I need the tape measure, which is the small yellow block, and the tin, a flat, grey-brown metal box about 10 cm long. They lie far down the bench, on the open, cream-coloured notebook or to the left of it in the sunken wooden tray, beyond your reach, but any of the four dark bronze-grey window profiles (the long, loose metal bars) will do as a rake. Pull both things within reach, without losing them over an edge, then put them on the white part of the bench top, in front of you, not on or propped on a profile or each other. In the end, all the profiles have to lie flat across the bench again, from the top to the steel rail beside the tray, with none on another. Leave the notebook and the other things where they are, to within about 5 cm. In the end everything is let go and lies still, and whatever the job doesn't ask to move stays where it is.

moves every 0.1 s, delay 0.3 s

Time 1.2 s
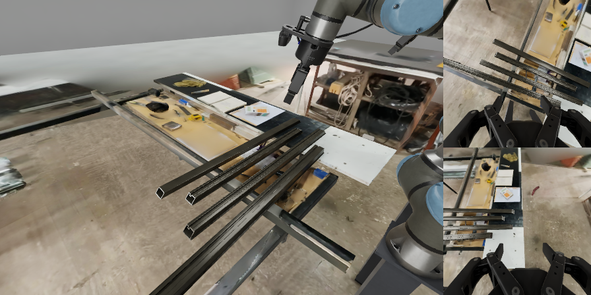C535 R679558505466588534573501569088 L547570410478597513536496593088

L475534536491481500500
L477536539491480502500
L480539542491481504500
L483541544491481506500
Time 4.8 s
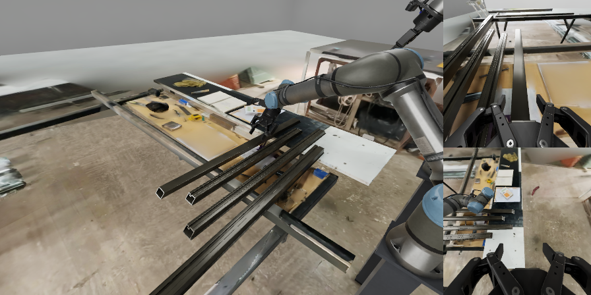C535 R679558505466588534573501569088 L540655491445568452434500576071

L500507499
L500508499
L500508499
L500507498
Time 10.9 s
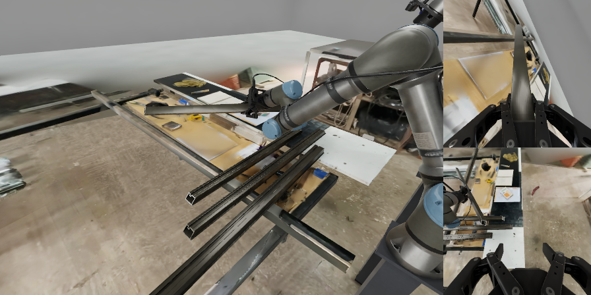C535 R679558505466588534573501569088 L523622510445553565504424565045

L490475511511513486490
L490476511509512485490
L490477511509512484490
L490477511507511483490
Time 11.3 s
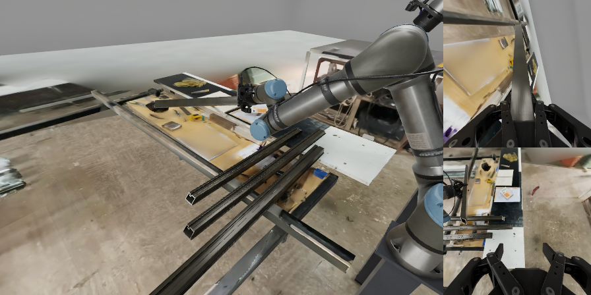C535 R679558505466588534573501569088 L519613514465547581502414551045

L489477510506511482490
L490477509503510482490
L490478509502509482490
L493483507501507487490
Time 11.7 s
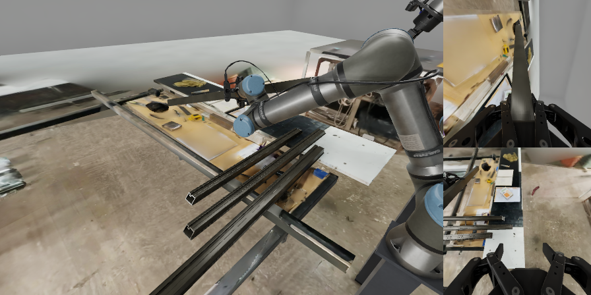C535 R679558505466588534573501569088 L516605518487544589490410543045

L495488505501504491490
L498494502501502496490
L499496501
L499498500
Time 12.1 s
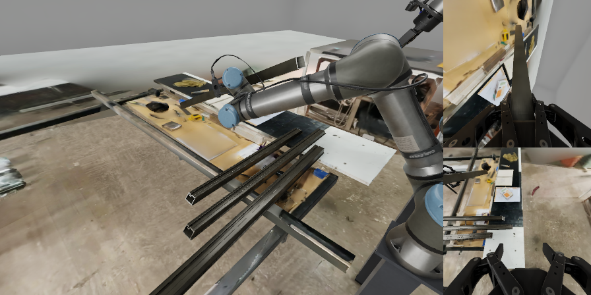C535 R679558505466588534573501569088 L513598521506543590476413543045

L499497500
L499497500
hold
hold
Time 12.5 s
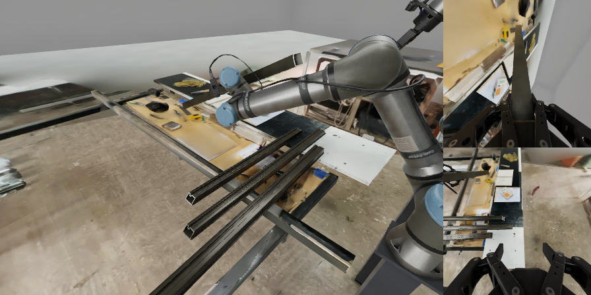C535 R679558505466588534573501569088 L513597522508542590474413542045

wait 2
L500499500498503501490
L501500499496507502490
L501499499494509502490
L501498499494509501490
L500498500494506500490
L501498500496504500490
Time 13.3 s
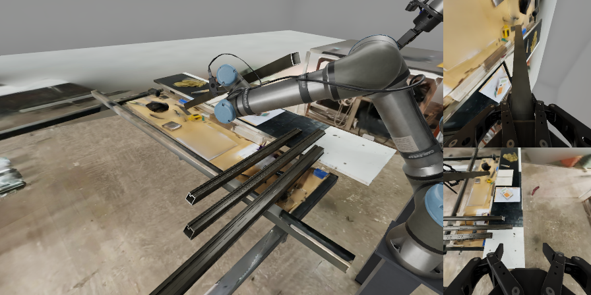C535 R679558505466588534573501569088 L513598522512545588477414547045

L501501500497502499490
hold
hold
L501502501499500500490
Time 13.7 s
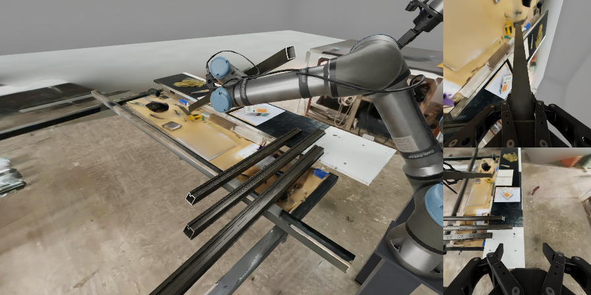C535 R679558505466588534573501569088 L513597521519551584481418554045

L501502501498500499490
hold
hold
L500500500
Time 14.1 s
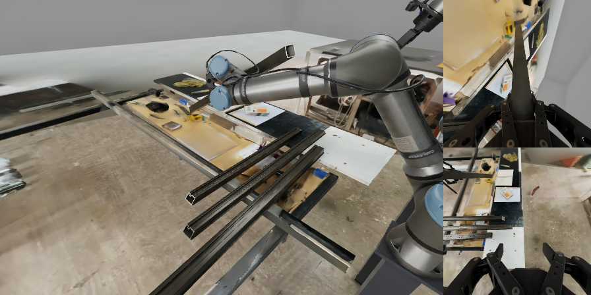C535 R679558505466588534573501569088 L513597521519552583481419555045

hold
hold
hold
hold
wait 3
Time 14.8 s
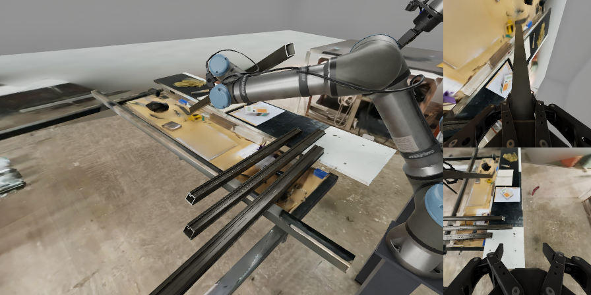C535 R679558505466588534573501569088 L513597521520552583480419555045

L502497495
L503494491
L504490487
L503487486499500500490
L503484483499498497490
L502483481500496494490
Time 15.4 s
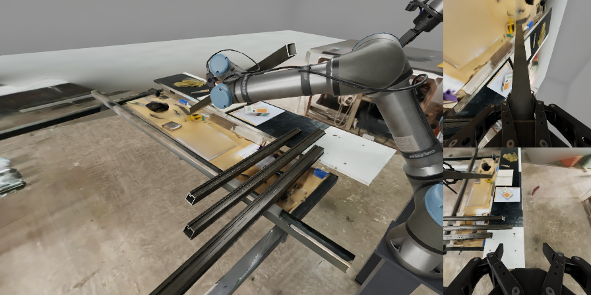C535 R679558505466588534573501569088 L514596520520553583480420556045

L505481480502492491490
L509481480503490491490
L516480483501490492490
L519479485500492494490
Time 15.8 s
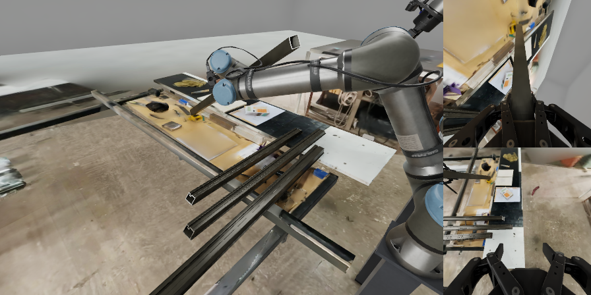C535 R679558505466588534573501569088 L515592514520552583474421556045

L521479488498494495490
L522480488498496496490
L521480488497497497490
L521481487497498497490
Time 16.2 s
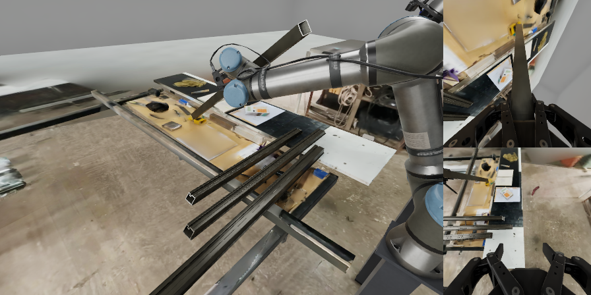C535 R679558505466588534573501569088 L520585508515550585460424552045

L519481486496499498490
L519482485496500498490
L517482484496500498490
L516483484497500498490
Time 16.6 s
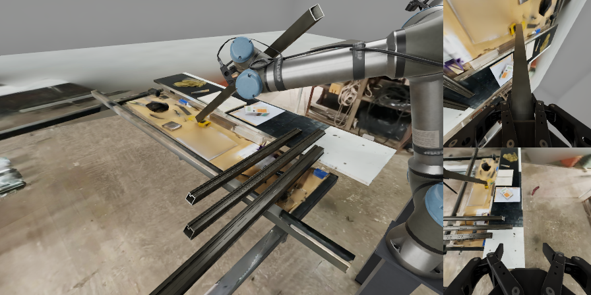C535 R679558505466588534573501569088 L527579503515553584454429553045

L514484483497501498490
L513484483497501498490
L512483483496501497490
L511482483497500498490
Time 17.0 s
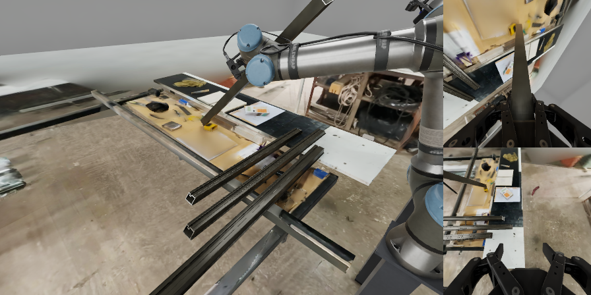C535 R679558505466588534573501569088 L534574497517557581452433557045

L512483483497500498490
L512483484497500498490
L511485485497500497490
L510484485497500497490
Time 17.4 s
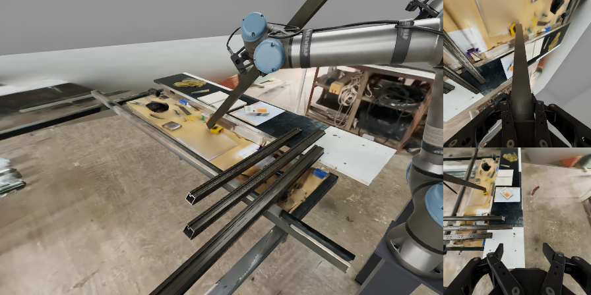C535 R679558505466588534573501569088 L538568491520560578450438560045

L508487488
L506489492498500499490
L503492495
L502493496
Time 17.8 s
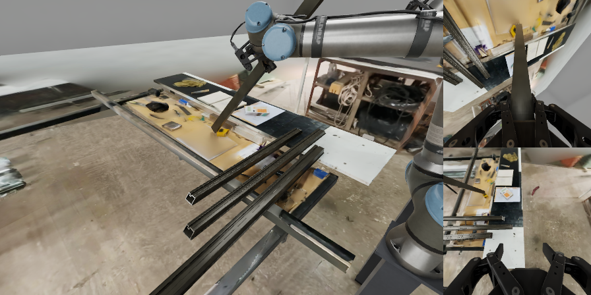C535 R679558505466588534573501569088 L542564486522562575448443563045

L501492498
L500491499502500502490
L500481500504499503490
L500472500505498504490
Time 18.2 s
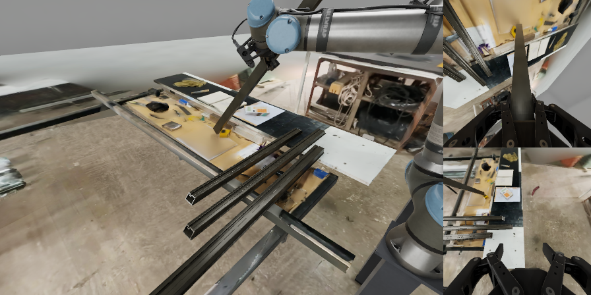C535 R679558505466588534573501569088 L544562484523563574447444564045

L500470500504496504490
L499471499504495504490
L500482499503496502490
L500492499
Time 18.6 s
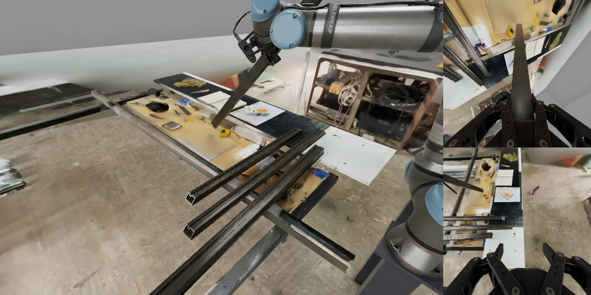C535 R679558505466588534573501569088 L544556484520561577448440561045

hold
L500498500
L500498500
L500498500
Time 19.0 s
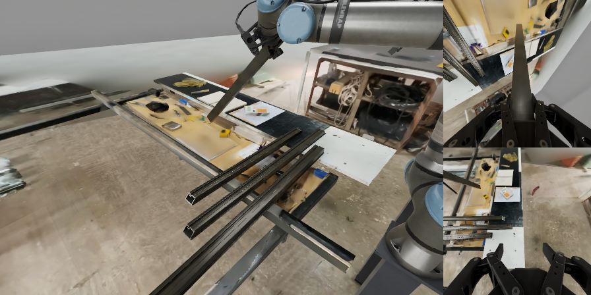C535 R679558505466588534573501569088 L544550484515559579447438557045

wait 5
L495502502
L479507508502499502490
L456515517504498504490
L436526524506498506490
L423535528507497507490
L416545528508497508490
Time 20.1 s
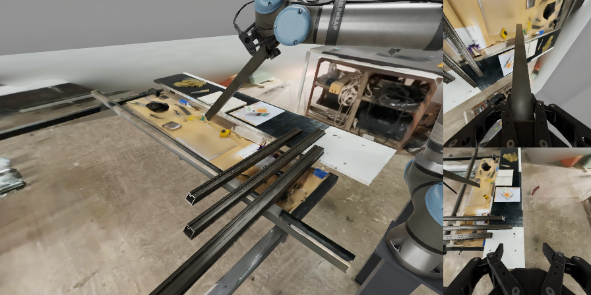C535 R679558505466588534573501569088 L539551486514558580448435556045

L415553526509497508490
L420559523509497508490
L428562518509497507490
L439561514508498507490
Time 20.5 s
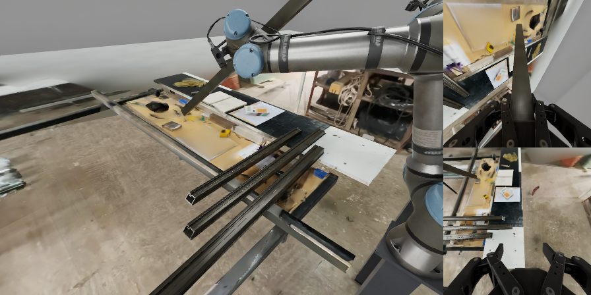C535 R679558505466588534573501569088 L511564496505551586453426547045

L452556509507499506490
L466546506505499505490
L480530503503499503490
L491514501
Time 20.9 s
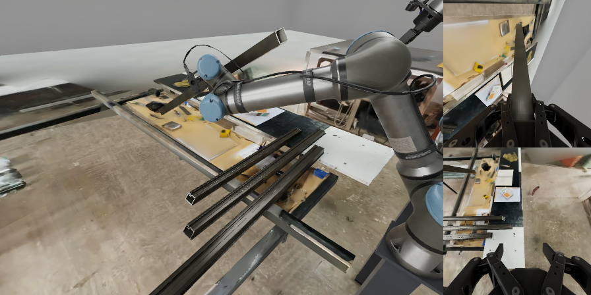C535 R679558505466588534573501569088 L486586502498541591459417537045

L498504500
L499502500
L499502500
hold
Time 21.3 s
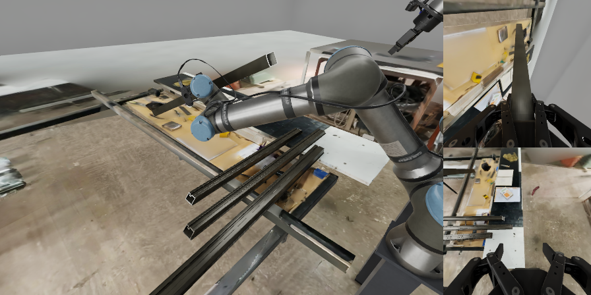C535 R679558505466588534573501569088 L479595503496538593462414533045

L499502501
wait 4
L501500500499502499490
L501500500498505498490
L501500500497507497490
L500499499497506497490
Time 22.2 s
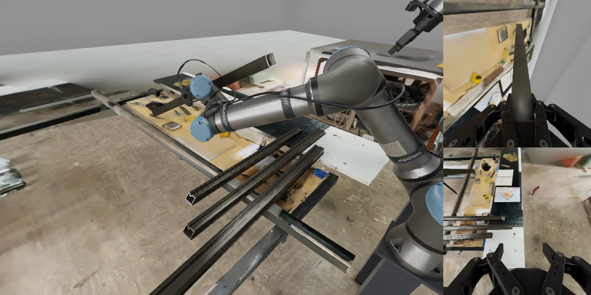C535 R679558505466588534573501569088 L479596503496538592462414534045

L500500499497504496490
L500500499497502497490
L503497498497501498490
L506495496498499498490
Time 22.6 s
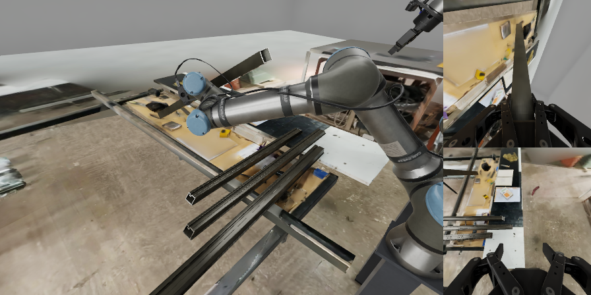C535 R679558505466588534573501569088 L479596503504541591461417539045

L510489493
L510489491499500498490
L511487487498500498490
L511485485498499497490
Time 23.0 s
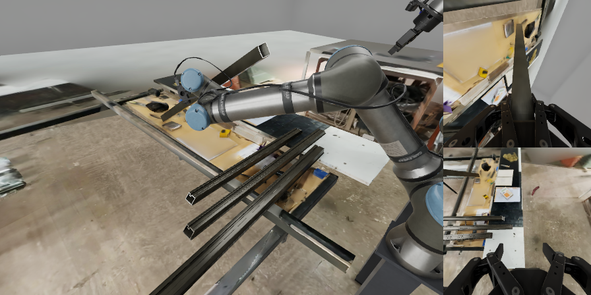C535 R679558505466588534573501569088 L481595502506544590459419542045

L515483483499497496490
L516481483499497495490
L519480484498497495490
L519481485498498496490
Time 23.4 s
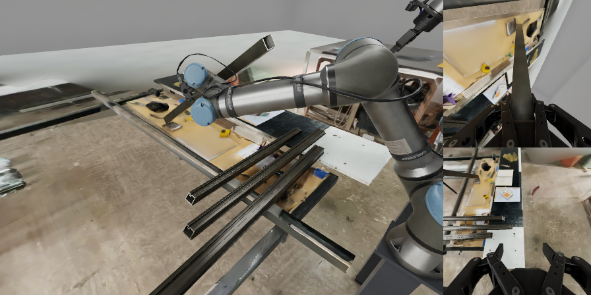C535 R679558505466588534573501569088 L485591498507545589456421543045

L519482486497498497490
L519482486497499497490
L519482487497499496490
L519483487497500496490
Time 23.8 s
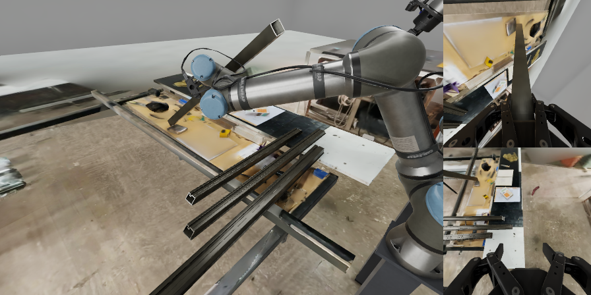C535 R679558505466588534573501569088 L492585493507547588450425544045

L518483486497499497490
L518483486497500497490
L517484486497500497490
L517484486497500497490
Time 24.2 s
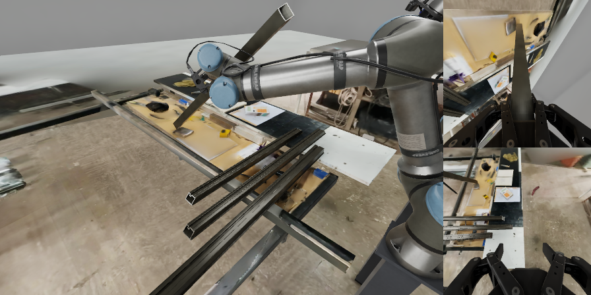C535 R679558505466588534573501569088 L498579488509550586446429546045

L516484486497500497490
L516484486497500497490
L516485486497500497490
L516484485496500497490
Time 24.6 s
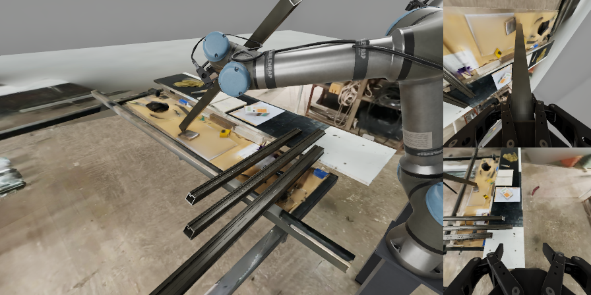C535 R679558505466588534573501569088 L505573483511553584443434549045

L516485486496500497490
L515485486496501497490
L514486487497501497490
L514485487497501497490
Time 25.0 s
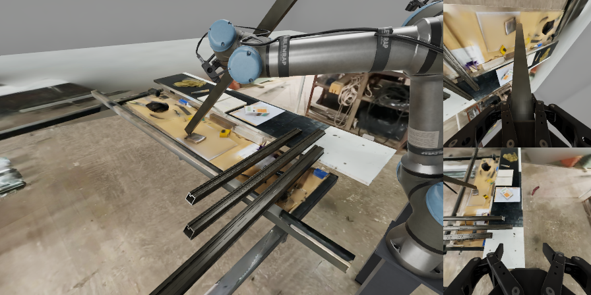C535 R679558505466588534573501569088 L510568479513556582441438552045

L513486488497501498490
L513486488496501498490
L509489491497501498490
L507491493
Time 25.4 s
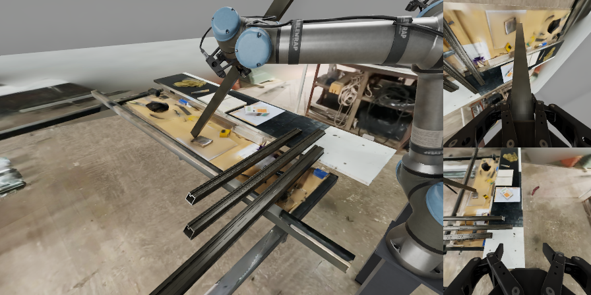C535 R679558505466588534573501569088 L516564474517559579439443555045

L504493496
L504494496499500500490
L503494498500500500490
L502491498501500502490
